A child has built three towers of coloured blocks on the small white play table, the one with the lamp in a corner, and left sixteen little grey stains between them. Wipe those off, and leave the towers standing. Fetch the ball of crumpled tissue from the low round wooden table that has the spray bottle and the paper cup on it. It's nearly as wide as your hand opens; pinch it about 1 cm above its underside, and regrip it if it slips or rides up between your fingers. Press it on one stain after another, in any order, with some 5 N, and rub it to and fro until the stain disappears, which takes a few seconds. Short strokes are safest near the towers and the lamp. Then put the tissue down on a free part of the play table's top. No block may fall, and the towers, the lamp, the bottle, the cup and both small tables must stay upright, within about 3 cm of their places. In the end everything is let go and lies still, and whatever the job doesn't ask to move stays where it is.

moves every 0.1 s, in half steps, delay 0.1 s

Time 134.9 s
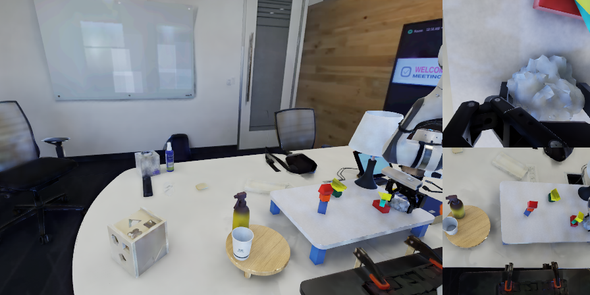C520 R695642459497600503469496595077e661488393

R488500449497538497490
R484500436494540497490
R483500438494534497490
R481498439493532499490
R480498444493530499490
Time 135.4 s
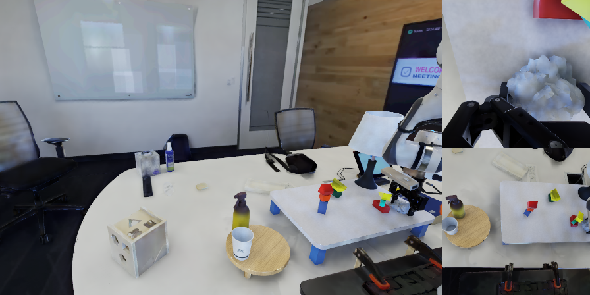C520 R695642454498600503488497599077e659487392

R481496448494528500490
R483496452496524499490
R484496459496520499490
R486496460496524499490
R484496462496528499490
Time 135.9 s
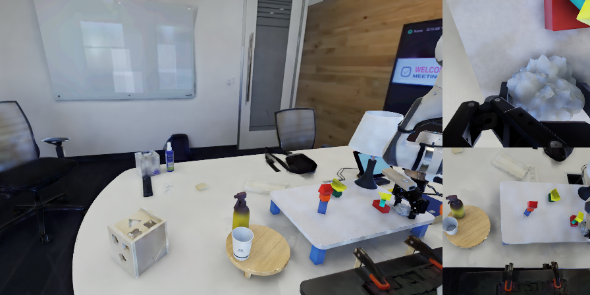C520 R693642449498600502500498600077e657485392

R486498463496528499490
R487498468496522499490
R489498472496514499490
R490496476497510497490
R491496477497508497490
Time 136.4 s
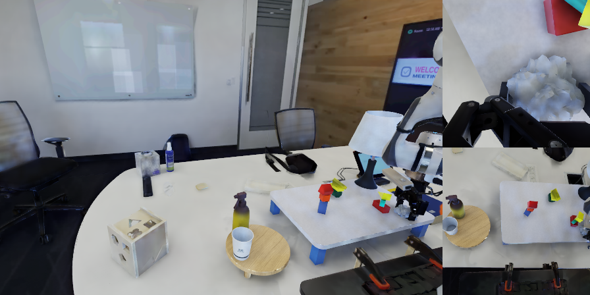C520 R692642447498600501510499600077e656485392

R500500500500500500490
hold
hold
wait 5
R500500500500502500514
R500500500500502500512
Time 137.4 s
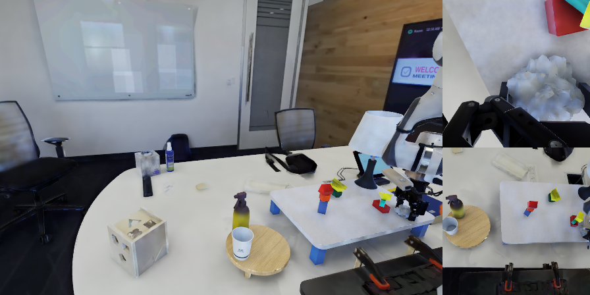C520 R692642447498600501509499600077e656485392

R500500500500502500512
R500498500500500500505
R501496504
R501494504
R501494504
R500494503
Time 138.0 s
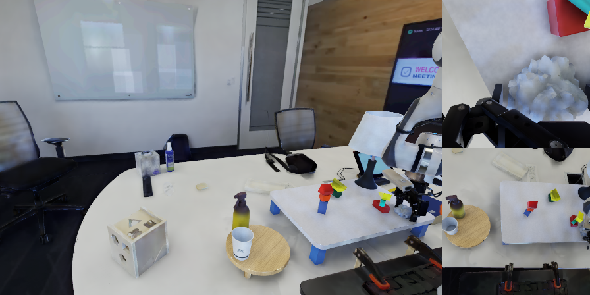C520 R692643447498600501510500600088e655485392

R500496503
R500496500
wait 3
R499472499
R499446499497500497500
R499414499
R497388494
R491368489
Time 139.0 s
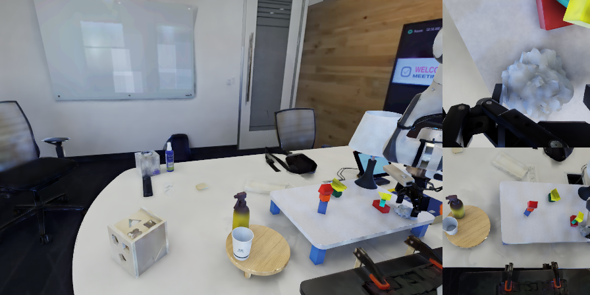C520 R694635450499600501509499600088e653480388

R490358482
R490366476
R490376476
R490416476
R491454477
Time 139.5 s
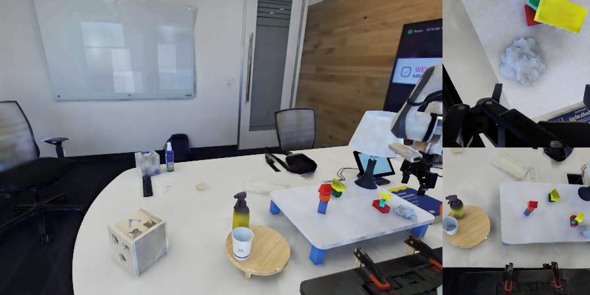C520 R693614450498600501509499600088e649469378

R493484479
R497500480494504497500
R497502483496502496500
R500500486496502496500
R500500492
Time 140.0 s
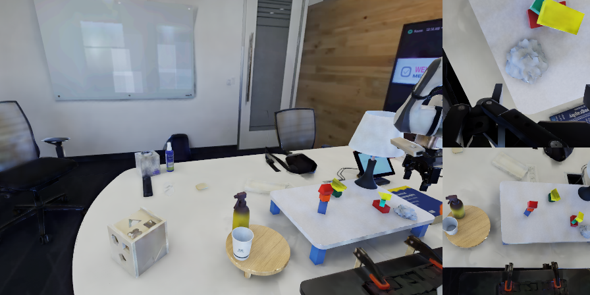C520 R692610448498600500509500600088e648466374

R500498494
R500496497
R500496500
hold
hold
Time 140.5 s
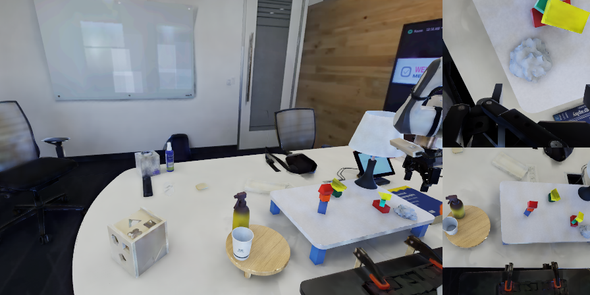C520 R692610447499600499510501600088e647465374

hold
hold
hold
hold
hold
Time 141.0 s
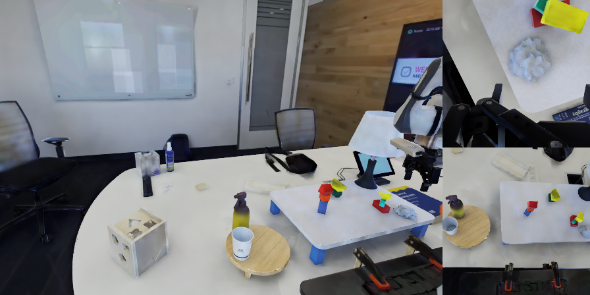C520 R692609447499600499510501600088e647465374

hold
hold
hold
hold
hold
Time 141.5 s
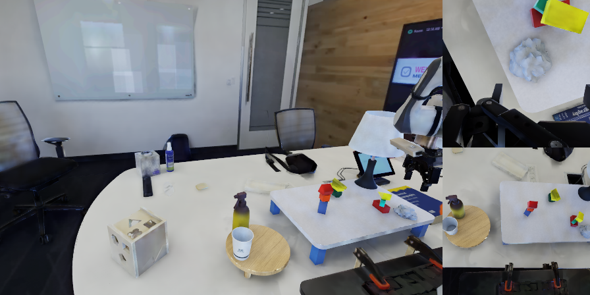C520 R692609447499600499510501600088e647465374

hold
hold
hold
hold
hold
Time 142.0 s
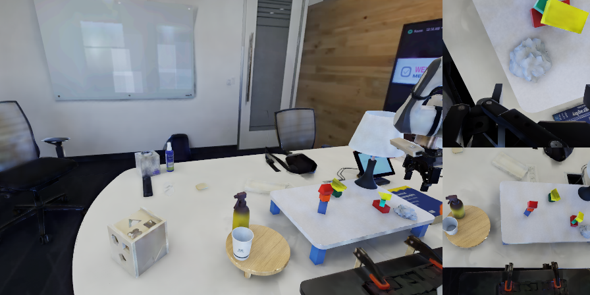C520 R692609447499600499510501600088e647465374

done
